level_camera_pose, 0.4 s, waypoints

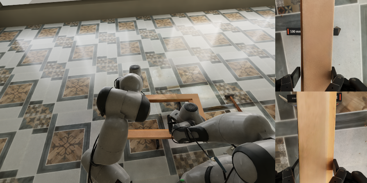R 263 986 412, 0 100 1, -1 -1 100, 68. L -33 987 728, -1 100 -2, -2 2 100, 66. Camera 1091, -2 77 63, 100 2 0
R566746353500600501499499600068 L492747432499600498498502600066

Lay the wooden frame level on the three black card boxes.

R566752353499600500499500600040 L492753433500600500498500600040
